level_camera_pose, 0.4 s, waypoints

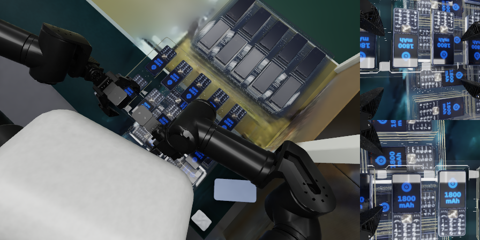R -54 825 78, -12 98 15, 69 -3 73, 92. L -189 804 195, 26 94 -21, -69 3 -72, 92. Camera 891, 0 99 17, 100 0 0
R486706269488598515569497573092 L453701299526594479431503428092

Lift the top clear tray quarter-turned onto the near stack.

R487707270485598515569500573092 L453695300527594480431504427092
